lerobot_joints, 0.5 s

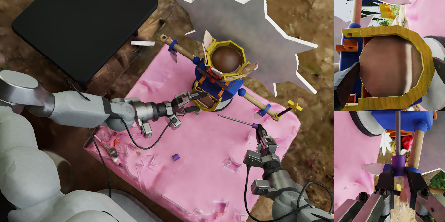R joints 33 52 -124 99 16 -4 34, 529 -80 175, 64 60 -48, 45 21 87, 16. L joints 33 -39 55 -83 26 2 -34, 508 124 111, 81 -55 -20, -26 -2 -97, 88. Camera 158 -1 1275, 20 16 -97, 64 -77 0
{"right_j1.pos": 32.9, "right_j2.pos": 51.7, "right_j3.pos": -123.9, "right_j4.pos": 99.1, "right_j5.pos": 16.1, "right_j6.pos": -3.8, "right_j7.pos": 33.9, "right_grip.pos": 16, "left_j1.pos": 32.7, "left_j2.pos": -38.9, "left_j3.pos": 54.9, "left_j4.pos": -83.1, "left_j5.pos": 25.7, "left_j6.pos": 2.3, "left_j7.pos": -34.1, "left_grip.pos": 88}

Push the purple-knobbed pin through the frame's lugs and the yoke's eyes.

{"right_j1.pos": 31.5, "right_j2.pos": 51.8, "right_j3.pos": -122.1, "right_j4.pos": 101.1, "right_j5.pos": 19.5, "right_j6.pos": -8.4, "right_j7.pos": 34.9, "right_grip.pos": 0, "left_j1.pos": 32.6, "left_j2.pos": -38.7, "left_j3.pos": 54.7, "left_j4.pos": -82.2, "left_j5.pos": 26.0, "left_j6.pos": 0.2, "left_j7.pos": -34.5, "left_grip.pos": 47}
